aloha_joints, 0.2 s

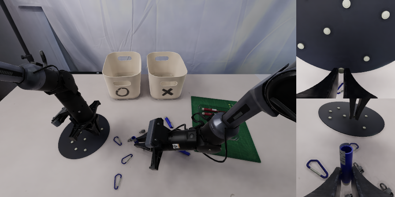R joints 36 118 -35 -46 -53 0, 250 30 51, 24 84 -48, 97 -17 17, 12. L joints -9 109 -58 -21 50 -73, 302 192 45, -6 -25 -97, 98 -21 0, 7. Camera -9 1 493, 74 -1 -68, -1 -100 0
[-0.159, 1.905, -1.017, -0.366, 0.868, -1.271, 0.07, 0.630, 2.060, -0.619, -0.795, -0.919, -0.005, 0.12]

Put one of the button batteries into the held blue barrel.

[-0.226, 1.838, -1.066, -0.336, 0.979, -1.381, 0.00, 0.605, 2.116, -0.645, -0.816, -1.035, 0.089, 0.00]
